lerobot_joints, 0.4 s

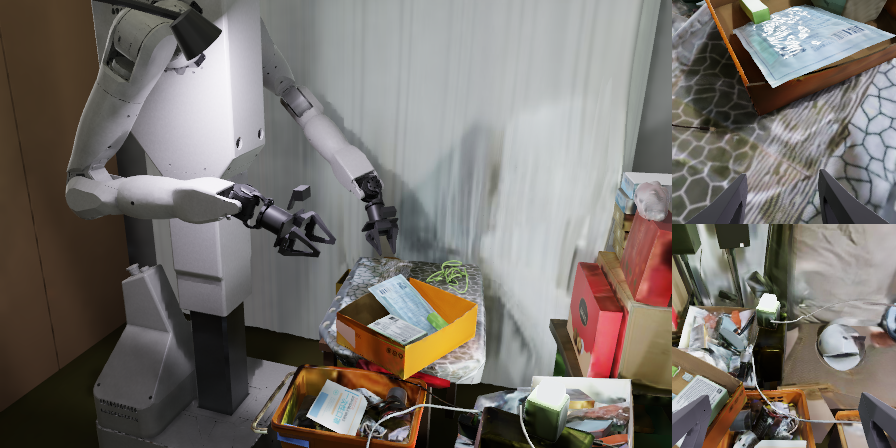R joints 32 -3 -3 126 -3 -25 0, 441 -253 358, 93 -2 -36, -2 -100 2, 89. L joints 0 56 -42 -93 30 12 19, 447 253 150, 44 -55 -71, -78 -62 0, 43. Torso joints -237. Base. Camera 913 -1440 875, -33 88 -34, 94 35 0
{"right_j1.pos": 31.7, "right_j2.pos": -3.3, "right_j3.pos": -3.1, "right_j4.pos": 125.9, "right_j5.pos": -3.3, "right_j6.pos": -25.4, "right_j7.pos": -0.3, "right_grip.pos": 99, "left_j1.pos": 0.4, "left_j2.pos": 55.9, "left_j3.pos": -41.8, "left_j4.pos": -93.5, "left_j5.pos": 30.3, "left_j6.pos": 12.2, "left_j7.pos": 19.0, "left_grip.pos": 48, "t1.pos": -236.9, "forward.pos": 0.0, "left.pos": 0.0, "turn_left.pos": 0.0}

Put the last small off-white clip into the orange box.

{"right_j1.pos": 31.7, "right_j2.pos": -3.3, "right_j3.pos": -3.1, "right_j4.pos": 125.9, "right_j5.pos": -3.3, "right_j6.pos": -25.4, "right_j7.pos": -0.3, "right_grip.pos": 99, "left_j1.pos": -2.5, "left_j2.pos": 60.5, "left_j3.pos": -41.7, "left_j4.pos": -93.3, "left_j5.pos": 30.1, "left_j6.pos": 7.0, "left_j7.pos": 22.0, "left_grip.pos": 49, "t1.pos": -236.9, "forward.pos": 0.0, "left.pos": 0.0, "turn_left.pos": 0.0}
